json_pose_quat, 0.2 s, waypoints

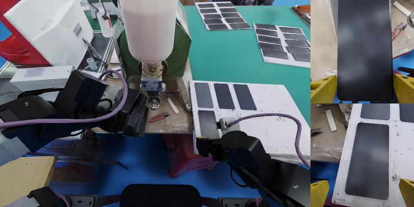R 217 -200 93, 71 9 -70, 11 -99 -2, 90. L 272 149 156, 50 -22 -84, -35 -94 3, 71. Camera 58 5 561, 54 2 -84, 2 -100 -1
{"right": {"position": [0.217, -0.200, 0.093], "rotation": [0.030, -0.920, -0.049, -0.387], "gripper": 0.090}, "left": {"position": [0.272, 0.149, 0.156], "rotation": [0.066, 0.944, -0.166, 0.276], "gripper": 0.071}}

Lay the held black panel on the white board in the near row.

{"right": {"position": [0.212, -0.186, 0.104], "rotation": [0.058, -0.914, -0.159, -0.369], "gripper": 0.091}, "left": {"position": [0.241, 0.165, 0.171], "rotation": [0.080, 0.935, -0.215, 0.272], "gripper": 0.064}}
